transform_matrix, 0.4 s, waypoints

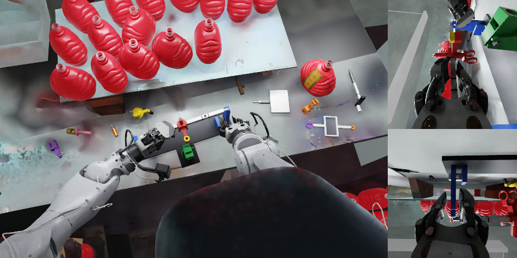R 473 -165 85, 72 2 -69, -4 100 -2, 29. L 474 27 134, 38 -93 -2, -9 -1 -100, 13. Camera 163 35 1042, 31 -8 -95, -26 -97 0
right matrix: -0.690 -0.044 0.723 0.473 -0.043 0.999 0.020 -0.165 -0.723 -0.017 -0.691 0.085; gripper: 0.029
left matrix: -0.922 -0.086 0.378 0.474 -0.378 -0.013 -0.926 0.027 0.085 -0.996 -0.020 0.134; gripper: 0.013

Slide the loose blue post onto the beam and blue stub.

right matrix: -0.690 -0.042 0.723 0.483 -0.041 0.999 0.019 -0.166 -0.723 -0.017 -0.691 0.077; gripper: 0.030
left matrix: -0.919 -0.096 0.382 0.474 -0.384 0.003 -0.923 0.029 0.088 -0.995 -0.039 0.130; gripper: 0.000
